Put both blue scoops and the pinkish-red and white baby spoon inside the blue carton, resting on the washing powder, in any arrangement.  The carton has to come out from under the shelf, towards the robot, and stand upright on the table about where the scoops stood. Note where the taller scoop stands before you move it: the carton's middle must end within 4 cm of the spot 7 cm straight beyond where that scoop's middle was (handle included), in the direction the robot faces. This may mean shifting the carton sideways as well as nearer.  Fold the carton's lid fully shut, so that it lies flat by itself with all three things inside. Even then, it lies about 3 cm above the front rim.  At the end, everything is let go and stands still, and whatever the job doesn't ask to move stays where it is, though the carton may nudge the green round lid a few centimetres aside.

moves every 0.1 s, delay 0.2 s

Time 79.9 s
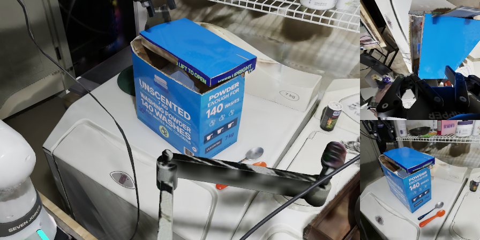C539 R490587460532588465573500568060e407534381

hold
hold
hold
hold
hold
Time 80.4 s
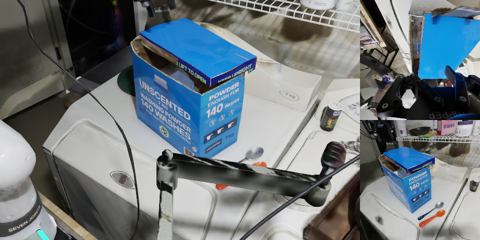C539 R490587460532588465573500568060e407534381

hold
hold
hold
hold
hold
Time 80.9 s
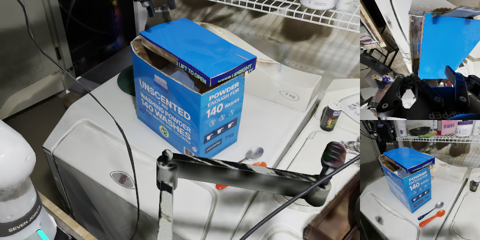C539 R490587460532588465573500568060e407534381

done
